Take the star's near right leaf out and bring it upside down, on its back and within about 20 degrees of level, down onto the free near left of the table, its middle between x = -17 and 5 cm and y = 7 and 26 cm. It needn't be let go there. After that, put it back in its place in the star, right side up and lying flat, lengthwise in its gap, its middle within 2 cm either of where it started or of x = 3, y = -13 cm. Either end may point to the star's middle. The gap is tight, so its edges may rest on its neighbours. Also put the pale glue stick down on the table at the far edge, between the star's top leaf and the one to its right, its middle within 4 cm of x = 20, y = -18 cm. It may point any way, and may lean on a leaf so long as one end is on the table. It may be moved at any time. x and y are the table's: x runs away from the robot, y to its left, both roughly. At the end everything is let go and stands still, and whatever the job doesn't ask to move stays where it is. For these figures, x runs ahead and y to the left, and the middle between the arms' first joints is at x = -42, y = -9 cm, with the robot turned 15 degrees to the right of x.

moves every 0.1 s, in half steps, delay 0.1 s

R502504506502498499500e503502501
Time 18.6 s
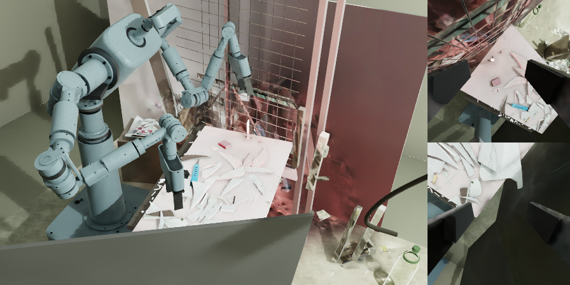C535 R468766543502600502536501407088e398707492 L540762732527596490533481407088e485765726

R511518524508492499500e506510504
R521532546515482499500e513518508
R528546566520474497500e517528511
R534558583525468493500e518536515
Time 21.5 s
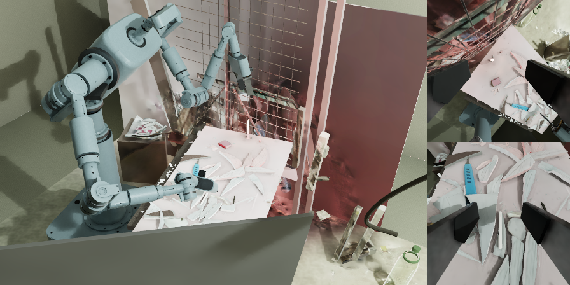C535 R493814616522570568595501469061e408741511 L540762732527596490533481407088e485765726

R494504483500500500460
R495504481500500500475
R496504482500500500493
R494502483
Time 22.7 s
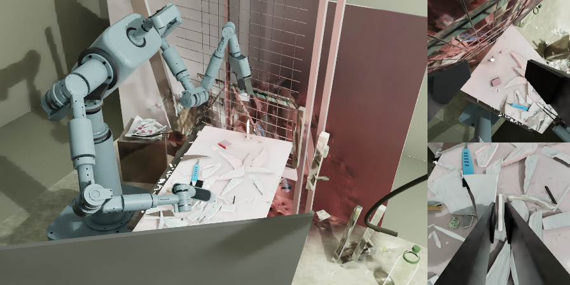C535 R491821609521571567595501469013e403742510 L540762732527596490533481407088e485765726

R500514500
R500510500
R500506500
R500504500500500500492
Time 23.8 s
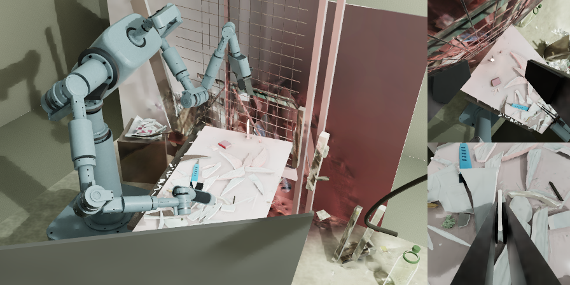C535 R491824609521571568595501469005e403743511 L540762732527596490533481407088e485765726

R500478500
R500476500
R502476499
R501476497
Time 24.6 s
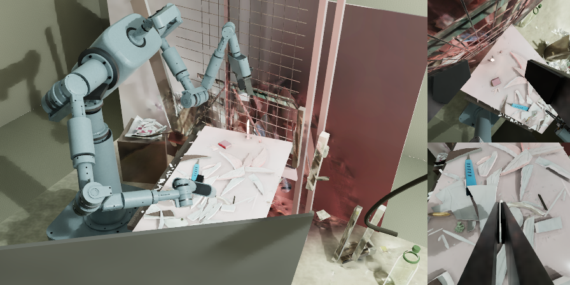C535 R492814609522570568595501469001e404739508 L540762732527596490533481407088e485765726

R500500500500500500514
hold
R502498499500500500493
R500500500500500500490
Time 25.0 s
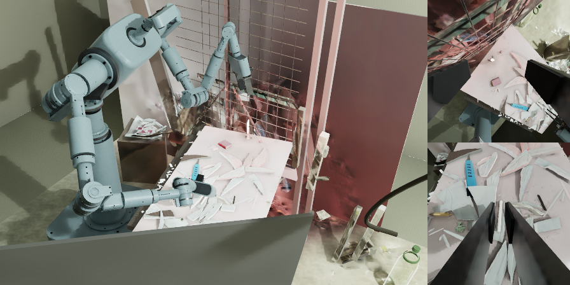C535 R492814609522570568595501469015e404739508 L540762732527596490533481407088e485765726

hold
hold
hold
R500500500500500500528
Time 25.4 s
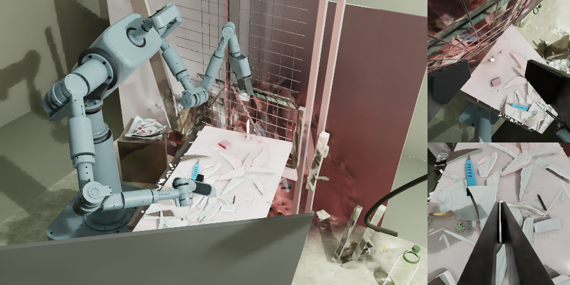C535 R492814609522570568595501469001e404739508 L540762732527596490533481407088e485765726

R500500500500500500528
R500500500500500500512
hold
hold
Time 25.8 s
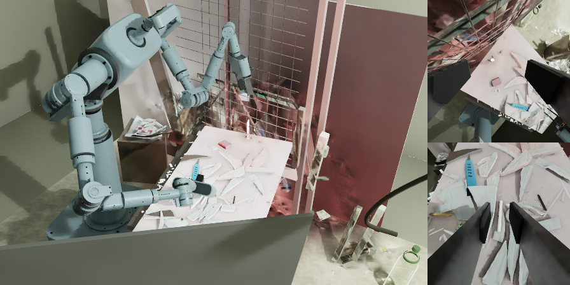C535 R492814609522570568595501469030e404739508 L540762732527596490533481407088e485765726

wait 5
R503504501500504500482
R504508505500508500482
R500514506498508501495
R500520506498508501500
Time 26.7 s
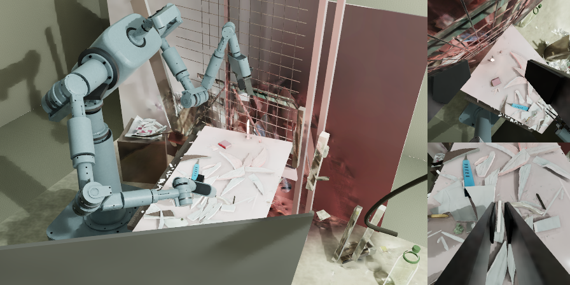C535 R493815609524571567594501465013e404739508 L540762732527596490533481407088e485765726

R499524504
R498526501
R498522501
R500518500
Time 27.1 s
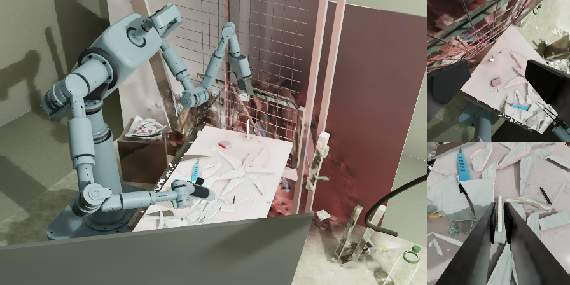C535 R492819610526571565593500463013e403741509 L540762732527596490533481407088e485765726

R501516502
R498514501
R498510501
R500508500
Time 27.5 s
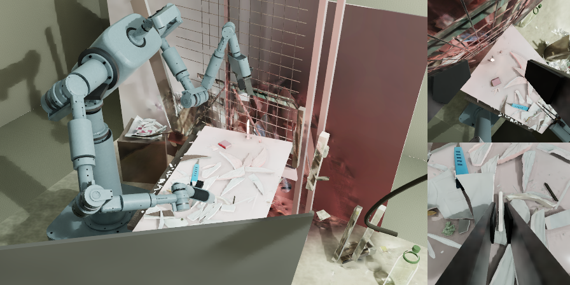C535 R492822610526571565593501463013e403742510 L540762732527596490533481407088e485765726

R500504500500500500493
R500500500500500500493
hold
hold
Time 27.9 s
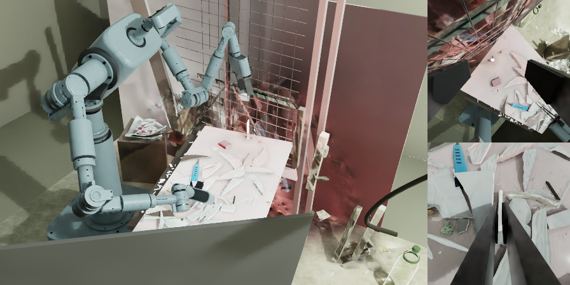C535 R492824610526571565593501463005e403743510 L540762732527596490533481407088e485765726

hold
R500496500500500500506
R500490500
R500482500
R500478500
R500476500
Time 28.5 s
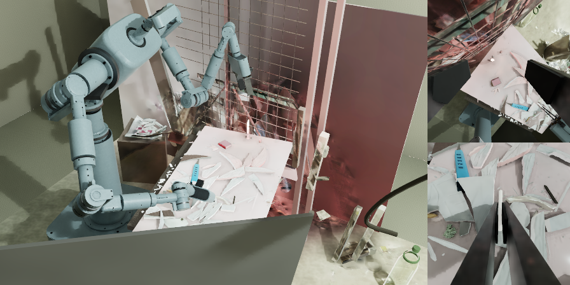C535 R492821611526571566593501462005e403742510 L540762732527596490533481407088e485765726

R500476500
R502476499
R502476499
R500480500
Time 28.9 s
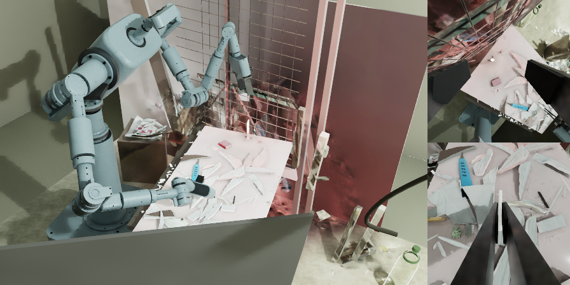C535 R492816611526571566593501462005e403740509 L540762732527596490533481407088e485765726

R500486500
R502494499
hold
hold
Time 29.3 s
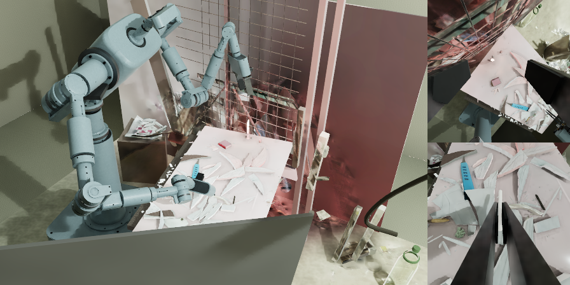C535 R493813611526571566593500462005e404739508 L540762732527596490533481407088e485765726

hold
R515500499499502498500e506504504
R556502503498504494500e525518521
R607506513497508491500e552534545
R648502521496512489500e574542569
R670496530498516488500e588546590
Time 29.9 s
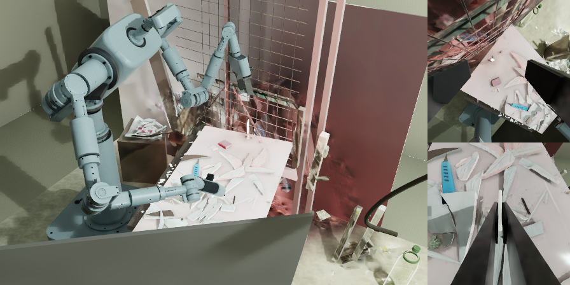C535 R508815611532571562591495459005e411743515 L540762732527596490533481407088e485765726

R677492542501518491500e594544608
R667494557503520497500e598536624
R647494572504520501500e592524632
R615498584506516504500e580514635
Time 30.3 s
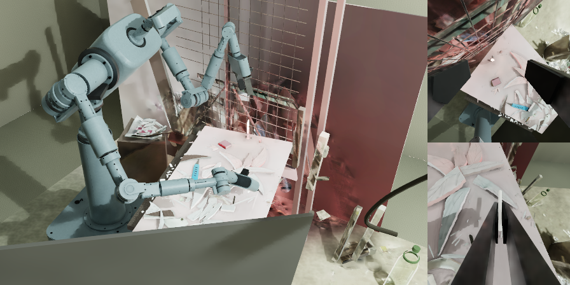C535 R542815618544569557584490447005e429751535 L540762732527596490533481407088e485765726

R584502591505514509500e567504627
R557508586507510512500e555496610
R533506573508506510500e537492585
R515502548504502505500e520496548
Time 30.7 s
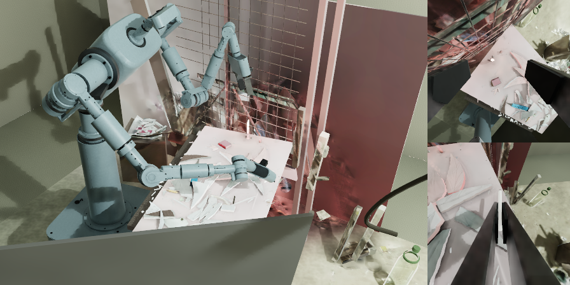C535 R562816637546570555578498438005e444752562 L540762732527596490533481407088e485765726

R503500520e507498519
R501498504
hold
hold
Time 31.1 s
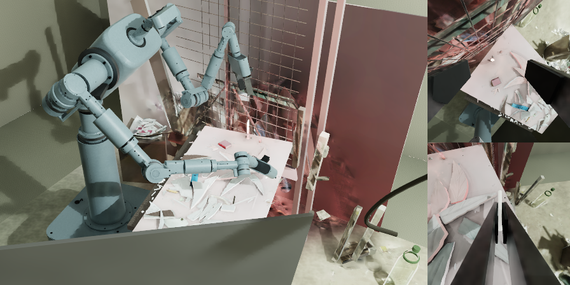C535 R563816642545570556578500437005e446752568 L540762732527596490533481407088e485765726

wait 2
R500506500
R500512500
R498516501
R498520501
R500522500
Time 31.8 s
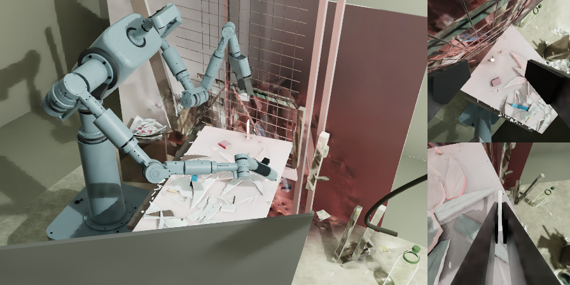C535 R563818640544571555578500437005e446752568 L540762732527596490533481407088e485765726

R501520502
R499516503
R498514501
R500512500
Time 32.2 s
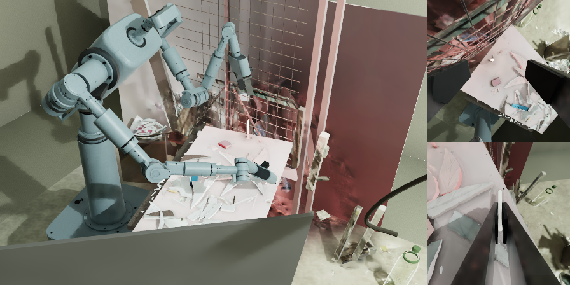C535 R563822640544571555578500437005e446753570 L540762732527596490533481407088e485765726

R500510500
R501506502
R500504500
R500502500500500500514
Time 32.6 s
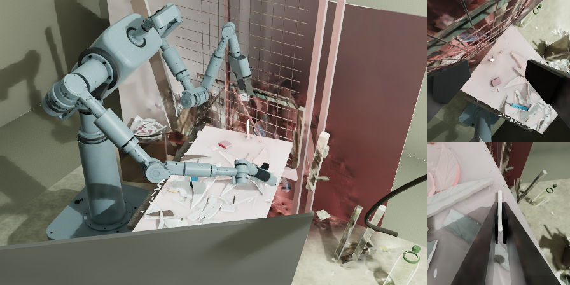C535 R563824640544571555578500437005e446753571 L540762732527596490533481407088e485765726

R500500500500500500509
hold
hold
hold
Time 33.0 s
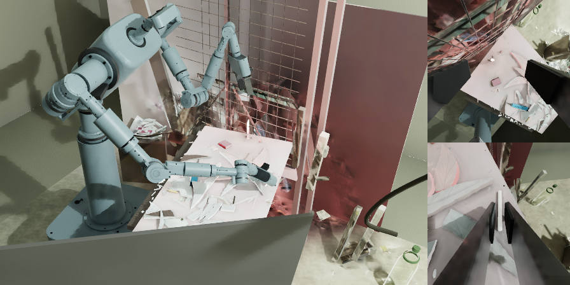C535 R563825640544571555578500437014e446753571 L540762732527596490533481407088e485765726

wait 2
R500496500
R500490500
R500484500500500500507
R500478500500500500507
R500476500500500500514
R502476499500500500512
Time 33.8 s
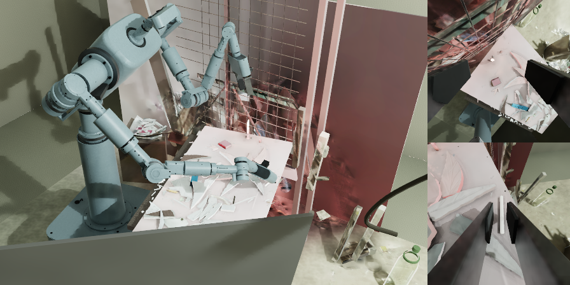C535 R563821642544570555578500437025e446753570 L540762732527596490533481407088e485765726

R500478500500500500514
R500478500500500500512
R500482500
R502486499
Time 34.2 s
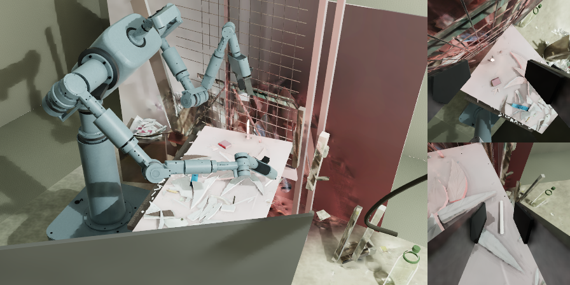C535 R563817642544570555578501437044e446752568 L540762732527596490533481407088e485765726

R502494499
hold
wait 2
R499498503499498498500e499500498
R493496509495492498500e502498499
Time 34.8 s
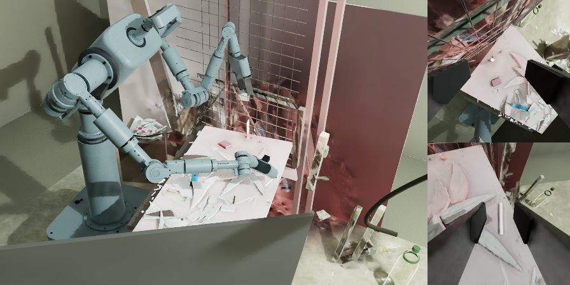C535 R563815642544570555578500437044e447751568 L540762732527596490533481407088e485765726

R487496517492484495500e505494502
R482494528488476490500e509492501
R476494534483468487500e512488504
R471494538478462487500e515484505
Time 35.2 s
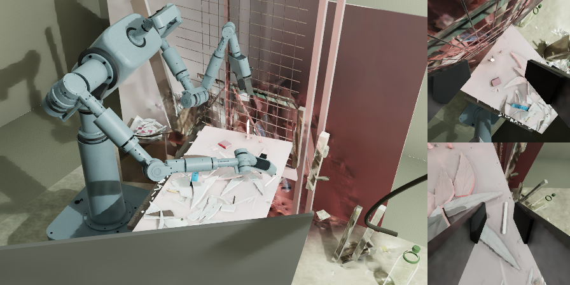C535 R560815644540573555586491449044e448750567 L540762732527596490533481407088e485765726

R466492542477456485500e517480507
R460492542476450481500e517480505
R455494542474446480500e518478504
R452496538471442479500e522474507
